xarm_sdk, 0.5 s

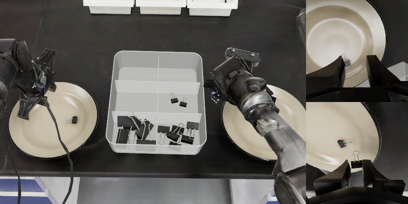R 496 -200 96, 35 -31 -88, 42 89 -15, 17. L 479 278 122, 26 -7 -96, 93 -26 27, 28. Camera 3 18 853, 53 1 -84, 2 -100 1
right.set_servo_cartesian([496.1, -199.8, 96.0, -170.5, 26.5, 158.9])
right.set_gripper_position(167)
left.set_servo_cartesian([478.6, 277.6, 121.7, 164.4, 0.0, 74.3])
left.set_gripper_position(273)

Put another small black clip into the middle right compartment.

right.set_servo_cartesian([496.4, -199.5, 96.1, -170.6, 26.6, 158.9])
right.set_gripper_position(134)
left.set_servo_cartesian([471.0, 277.8, 106.5, 167.4, 0.9, 74.6])
left.set_gripper_position(263)
